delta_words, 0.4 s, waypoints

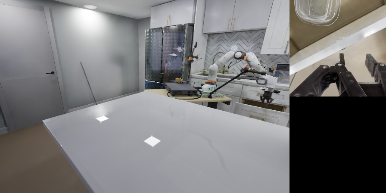R 1431 591 1529, 4 100 6, 30 4 -95, 40. Camera 404, 0 31 95, 100 0 0

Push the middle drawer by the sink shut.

R left 40 down 64 near 20 tipaway 5 ccw 16 tipright 7 open 1
